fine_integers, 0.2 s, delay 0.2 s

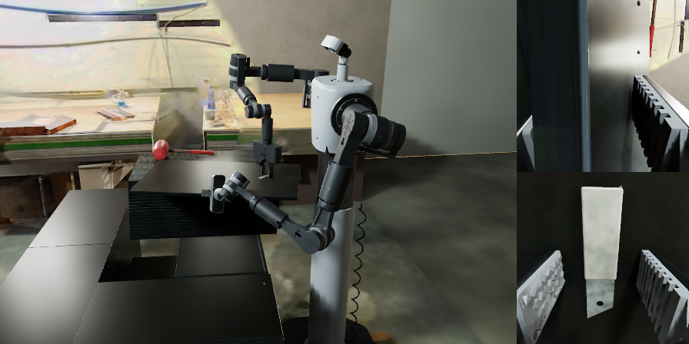R 287 -95 336, 0 0 -100, 61 -80 0, 46. L 526 39 308, 15 -93 -34, -8 -36 93, 34. Camera 534 1775 1031, -10 -93 -34, -99 11 0
28694,-9499,33565,29730,10022,40,4565,52648,3880,30849,19261,214,2037,3371

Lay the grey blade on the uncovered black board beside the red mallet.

28726,-9427,33233,29738,10027,11,4450,52638,3859,30857,19259,217,2021,0
